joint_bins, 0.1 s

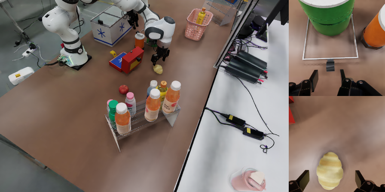R joints 2 35 21 -106 -10 135 -126, 575 -277 63, -7 3 -100, 44 90 0, 87. L joints -82 19 8 -128 34 146 -105, 214 6 100, 36 2 -93, 5 -100 -1, 46. Camera 867 -1152 877, -24 54 -81, 88 47 5

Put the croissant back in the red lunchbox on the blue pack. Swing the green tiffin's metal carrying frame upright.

129 128 127 128 126 130 130 255 128 128 128 128 128 128 128 133
